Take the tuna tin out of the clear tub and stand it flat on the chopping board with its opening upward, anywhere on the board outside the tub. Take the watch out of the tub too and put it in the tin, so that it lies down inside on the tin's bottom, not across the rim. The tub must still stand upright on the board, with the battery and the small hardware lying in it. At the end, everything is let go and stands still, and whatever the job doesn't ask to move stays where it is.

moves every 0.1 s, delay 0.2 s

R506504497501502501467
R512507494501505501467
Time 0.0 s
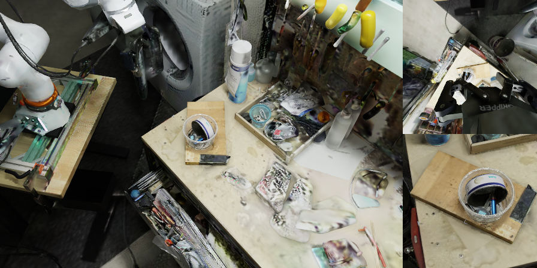C555 R460706459521597489526505597088e329637493

R528517485503512503471
R544524477505518504482
R559532469506523506492
R569538464507526507500
R575541463508528508500
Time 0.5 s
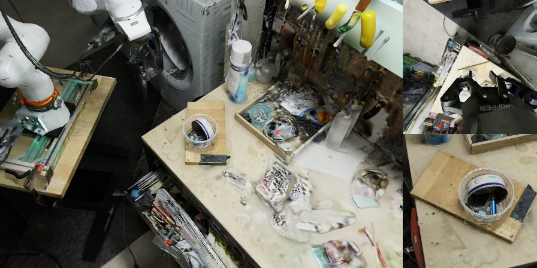C555 R465710456518598490536503593055e338635491

R577542464509528508500
R572539468508526507500
R565536473508524507500
R555532478508521506500
R547529482507518506500
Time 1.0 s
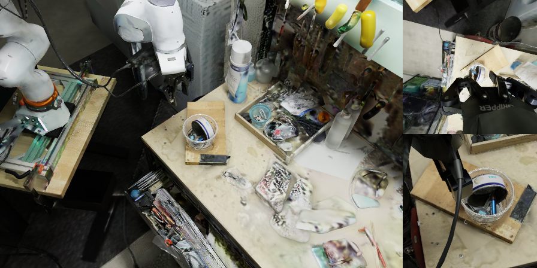C555 R488726443507600494564500577055e370635482

R535521487506514505500
R526514491505511504500
R516506496504507502500
R508499499504505501500
R502496501503503501500
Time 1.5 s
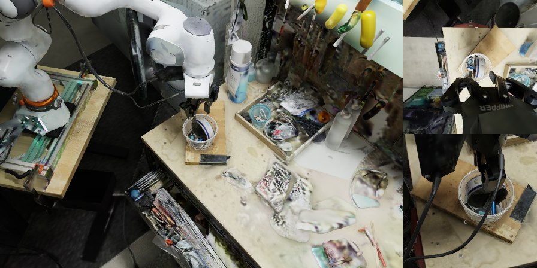C555 R503737436501600498576500564055e389643474

R499495502503503501500
R498496502503502501500
R498497503503502501500
R499498502
R499499501
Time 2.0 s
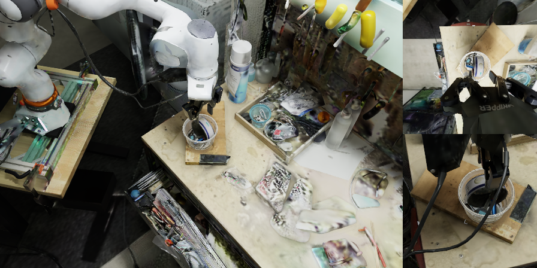C555 R504737436501600500578499563055e392644473

hold
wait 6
R501507499499500501500
R501515499
R501523498
R502526498498500501500
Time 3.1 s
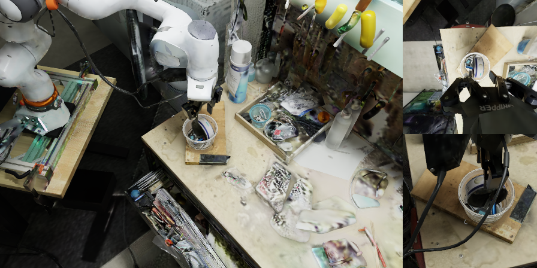C555 R504737436500600501579499562055e392644473

R503525498
R503521498
R502517498497500500500
R501513498496500499500
R501511498496500499500
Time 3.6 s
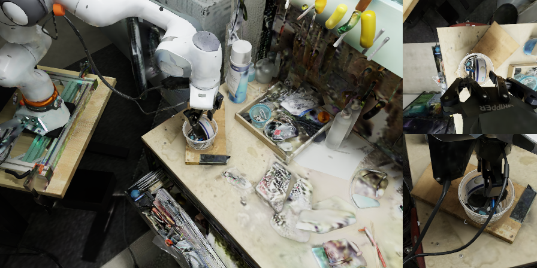C555 R504745436497600502579501561055e395647472

R501510498496499499500
R500508498496499499500
R500506498496499499500
R499504498496499499460
R499503498496499499460
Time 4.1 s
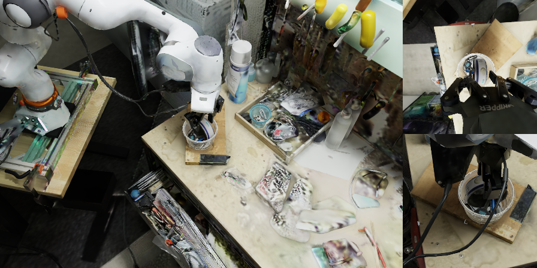C555 R505748436497600503580501560055e397648471

R499502497496499499460
R499502497496499499460
R499502498496499499466
R498502498497499499466
R497502498498499499466
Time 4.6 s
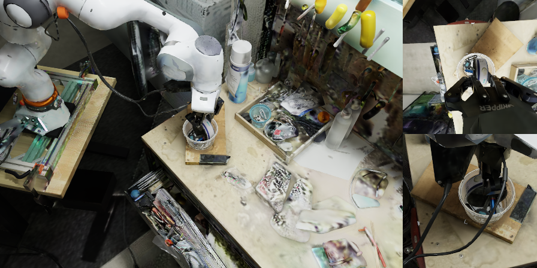C555 R505749436497600501580502561034e397648471

R497502498
R497502498
R497502498
R497502498
R495500499
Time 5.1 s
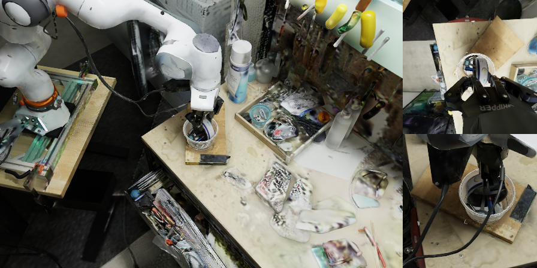C555 R505749436499600499579502561034e396647472

R493498500
R493498500
R493498500
R494498501
R495498501
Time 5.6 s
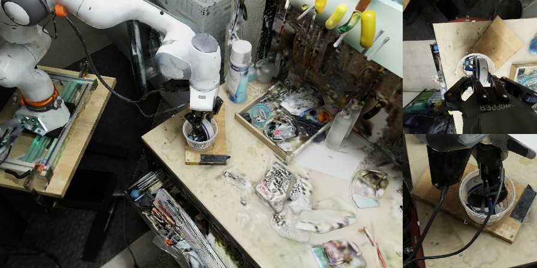C555 R505749435499600499579501561034e396647472

R496498501
R497498502
R497498502
R497498502
R498498502
R498498502
R499498502
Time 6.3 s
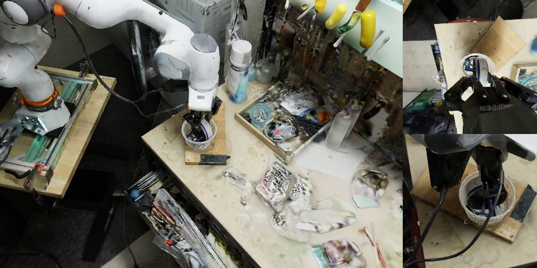C555 R504749435499600498579502561034e395646472

R500498501
R501498501
R502498501
R502498501
R503498501
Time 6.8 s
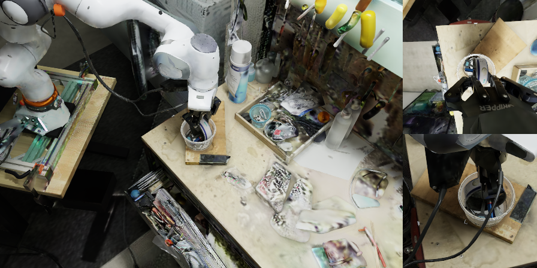C555 R503749435498600499579503561034e395646472

R502493501
R502489501
R502484501
R503480501
R505477502
R507475502
R510473503
R512472504
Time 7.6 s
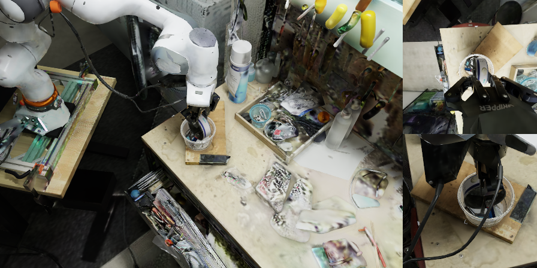C555 R502744436497600499579503561034e393645473

R516466507500499499490
R519462509499498500490
R526467522492485500490
R532474534486473501490
R533486543480462502490
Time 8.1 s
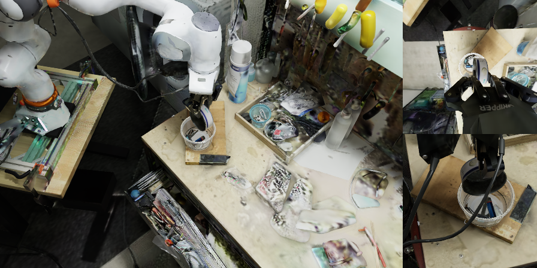C555 R504732438497600498577504564034e392644475

R532494547478456503490
R526500540476453503490
R523504532476451502490
R516508524477451501490
R509509521477450501490
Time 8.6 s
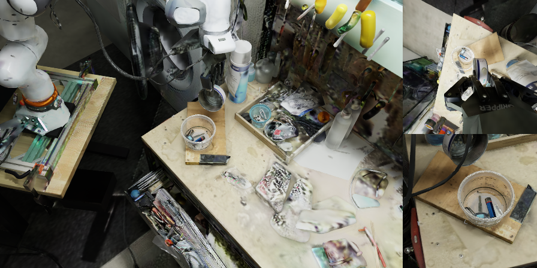C555 R513726454500596471537527589034e393644481

R503511519477450502490
R499514520477449502490
R495525517480454502490
R491535513482459502490
R489542507488471501490
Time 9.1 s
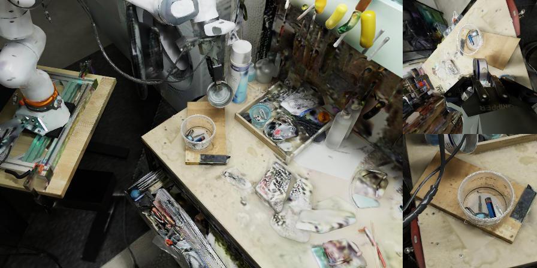C555 R517731461522583449479556581034e388641485

R490545502493480500490
R494536500498488499490
R499527500501493498490
R503520502502497497490
R507517503503499497490
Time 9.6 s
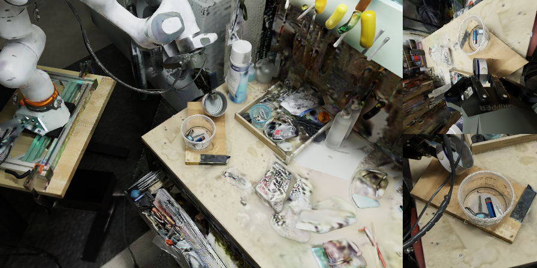C555 R512745461536575445454566559034e386640485

R508513504503499497490
R509510505504499497490
R510507505504500496490
R509505505504500496490
R509505505503500496490
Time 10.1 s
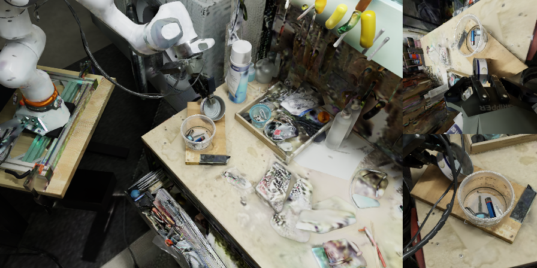C555 R511749460537575445452566558034e386640485

R509505505503500497490
R507505503503500498490
R506503502
R505501500
R505499500
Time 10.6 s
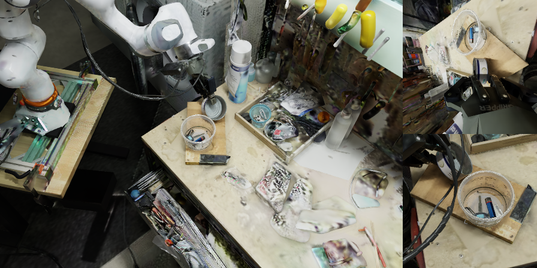C555 R512750462539576447453565560034e387641484

R504498500
R503499500
hold
hold
hold
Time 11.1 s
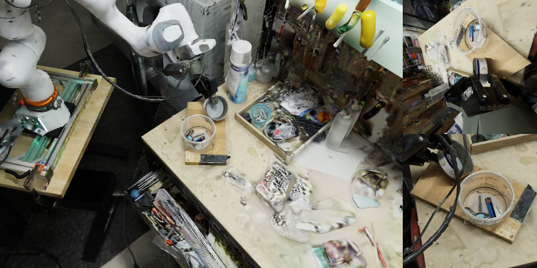C555 R513750461539576448454565560034e388641484

hold
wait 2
R498501501499500500514
R498503502499500500508
R496506505499500500515
R494509507500500500509
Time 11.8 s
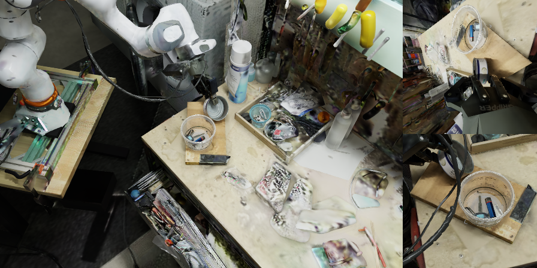C555 R513751461539576448454565560037e388641484

R491513511500500500507
R487516514
R486518515
R485518515
R486514513
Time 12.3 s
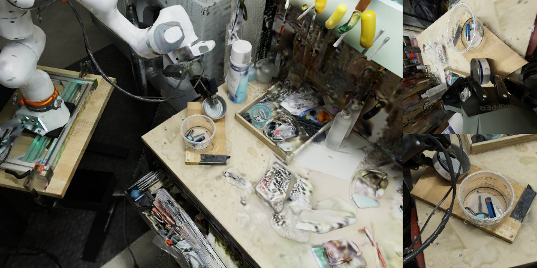C555 R512754464539576448454565560049e389642484

R487510512
R486505514
R484502516
R483491516
R482481514
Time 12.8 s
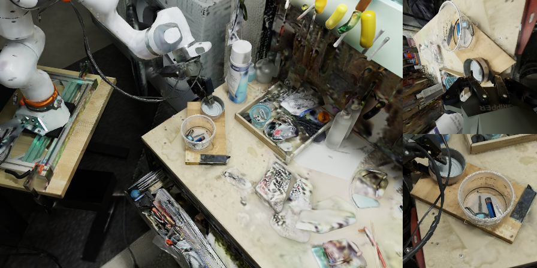C555 R509759468539576449453564561049e390642485

R483462497504504503500
R483447481509507506500
R482448453515509510500
R484454431519510512500
R484473421527513516468
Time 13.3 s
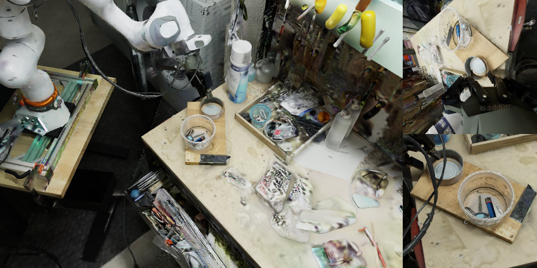C555 R508751470535581453455559567049e385640485

R485490423533515519468
R489501439534514519472
R496508454533512518483
R503510473526508514493
R507510486519504510500
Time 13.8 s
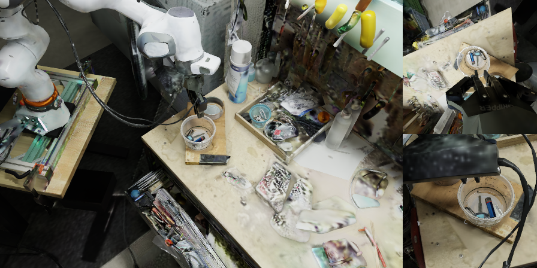C555 R500741440511597480464523590020e383639479

R509508498512501506500
R507504505508499504500
R504500508505499502500
R501498508504499501500
R499498508504499501500
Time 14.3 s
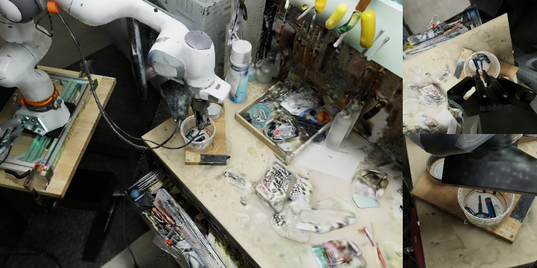C555 R502745432500600496469503595017e392645472

R498498508504499501500
R499499507503498501500
R499499504
R500500502
hold
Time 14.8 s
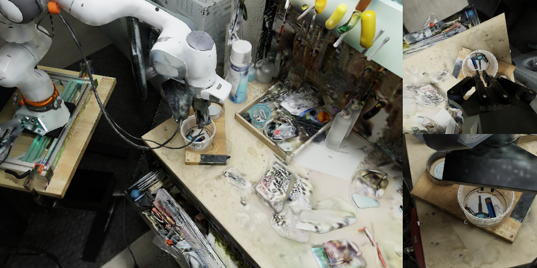C555 R502744434499600500468500595017e393645472

hold
hold
R499507500502498500483
R497513501503496501483
R494523501506493502487
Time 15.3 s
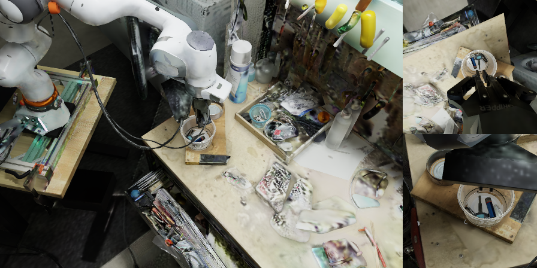C555 R502744434499600500467499594015e393645472

R492530501508491502500
R493525500506492501500
R493524499505493501500
R494521501505494501500
R496515501503496500500
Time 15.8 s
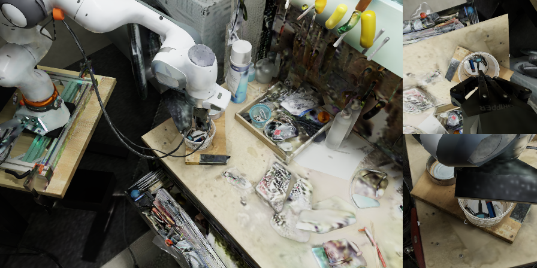C555 R500752435496600508459491591000e396647470

R497515501502497500500
R497514501
R498512501
R499511500
R499511499
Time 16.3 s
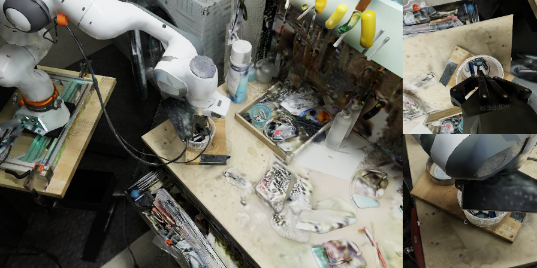C555 R499758436494599511454487588000e398649468

R500509498
R500509498
R500509498
R499507499
R499505499
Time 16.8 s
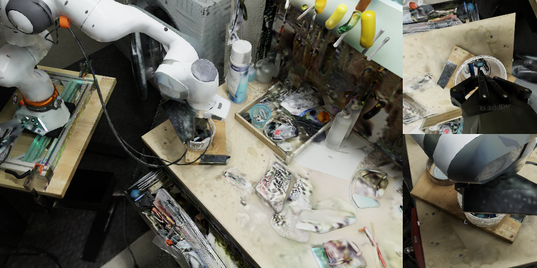C555 R499761436493599512454486588000e399650468

R499504499499501497523
R499503498499501497523
R499503498499501497519
R498503498499501498509
R497502499
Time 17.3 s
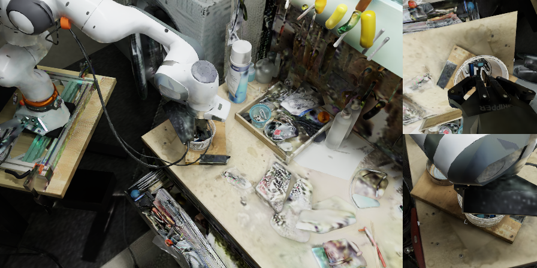C555 R499762436494599512454487588018e399650468

R497501500
R497502500500500499494
R496504500500500500494
R497503500
hold
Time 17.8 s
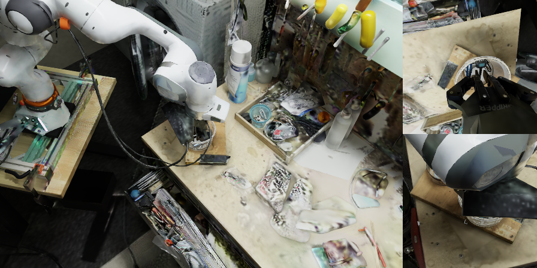C555 R499763436496599511455488588019e399650468

hold
hold
R499500501500500500483
R499500501500500500483
R499500501500500500487
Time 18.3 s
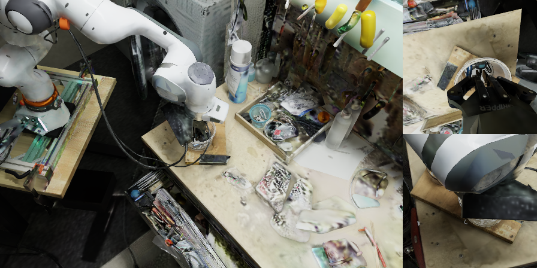C555 R499763436496599511455488588015e399650468

R499499501500500500494
R499499501500500500494
R499499501500500500494
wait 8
R501493500
R501488500
R501480499
R501475499
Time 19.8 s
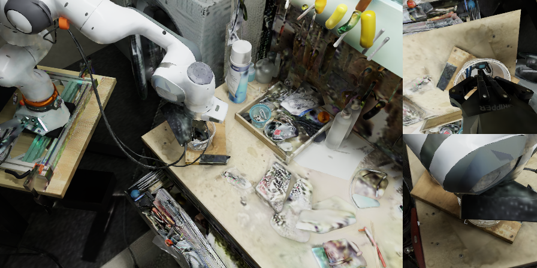C555 R498763436496599511455488588006e398649468

R501463499501500500494
R502453498502500500494
R505444501503500499494
R507440504504500499494
R514455523505499498494
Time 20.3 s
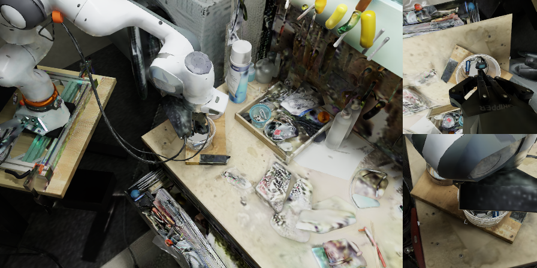C555 R499753436498599511454489588006e395647469

R520472542505499497494
R525489557506499497494
R528500565506500497494
R527509560504502497494
R526516552503503497494
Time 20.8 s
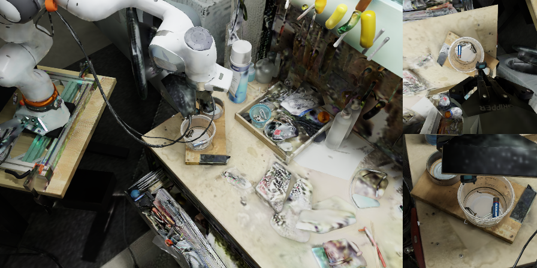C555 R505738449504598518452486586006e391644472

R519530533502503499494
R513541517502503500494
R509541503501503500494
R507536497500503501494
R507523497
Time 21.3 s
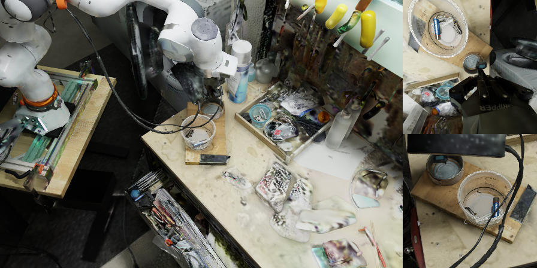C555 R511745466507597522450484585006e394645475

R507511498
R507504498
R507502498
R506502498
R506502498
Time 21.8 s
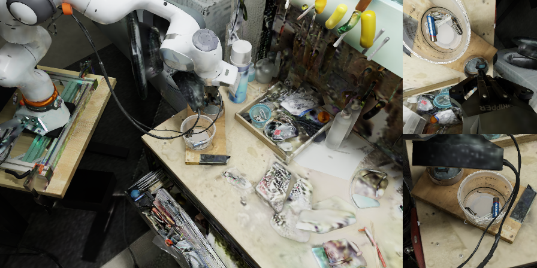C555 R511752466507597522452484586006e396647474

R506502499
R506502499
R505502499
R504502499
R502501498
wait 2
R498499499
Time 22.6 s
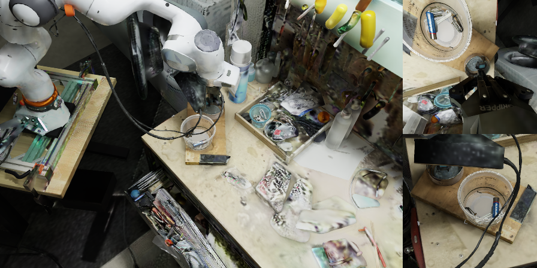C555 R513752466507597522452484586006e398648474

R498500499
R498500500
R498500499
R498500499
R498500499
R498500499
R498500500
R498500500
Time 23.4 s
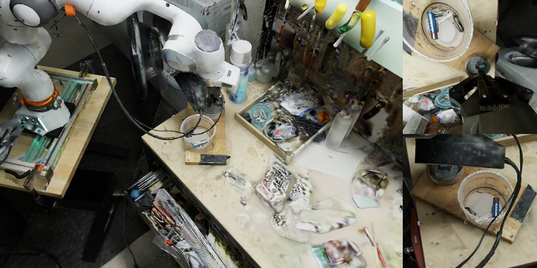C555 R513752465507597522453484587006e398648474

hold
R499503501
R500506502
R500511502
R500517501
R501520500
R502520500
R503518499
